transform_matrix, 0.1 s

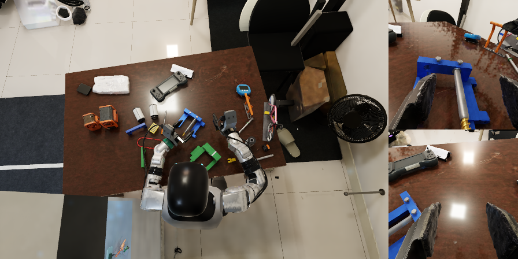R 385 -121 129, 90 31 -30, 27 -95 -18, 53. L 340 42 80, 72 -70 -3, -68 -71 17, 78. Camera 1 -12 1078, 31 2 -95, 1 -100 -1
right matrix: 0.340 0.270 0.901 0.385 -0.082 -0.946 0.315 -0.121 0.937 -0.180 -0.299 0.129; gripper: 0.053
left matrix: 0.137 -0.685 0.716 0.340 0.101 -0.709 -0.698 0.042 0.985 0.168 -0.028 0.080; gripper: 0.078

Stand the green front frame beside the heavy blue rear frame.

right matrix: 0.520 0.409 0.750 0.338 0.106 -0.902 0.418 -0.086 0.848 -0.138 -0.512 0.112; gripper: 0.052
